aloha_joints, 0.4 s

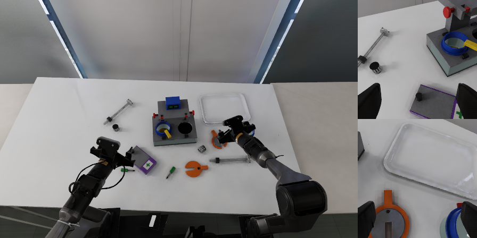R joints 14 88 -41 -34 -2 19, 395 -215 131, 75 16 -65, 36 -91 20, 91. L joints -15 43 -23 5 17 -5, 248 240 205, 84 -16 -52, -25 -96 -11, 81. Camera -107 9 960, 55 1 -84, 4 -100 1
[-0.269, 0.744, -0.395, 0.085, 0.298, -0.095, 0.81, 0.250, 1.538, -0.719, -0.586, -0.029, 0.332, 0.91]

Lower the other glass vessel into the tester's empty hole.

[-0.269, 0.744, -0.395, 0.085, 0.298, -0.095, 0.81, -0.049, 1.521, -0.527, -0.890, -0.412, 0.400, 0.92]
